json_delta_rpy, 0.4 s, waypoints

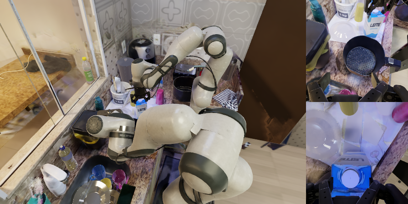R 400 -271 171, -2 0 -100, -88 -47 2, 70. L 421 68 259, 9 -58 -81, -96 -28 9, 89. Camera 72 623 1031, 19 -72 -66, -97 -26 0

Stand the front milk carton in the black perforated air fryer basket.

{"right": {"position": {"x": 6.2, "y": 1.5, "z": 93.8}, "rotation": {"roll": -0.2, "pitch": -0.9, "yaw": -6.4}, "grip": 0.34}, "left": {"position": {"x": -2.1, "y": -6.9, "z": -16.9}, "rotation": {"roll": -2.7, "pitch": -1.7, "yaw": -0.8}}}
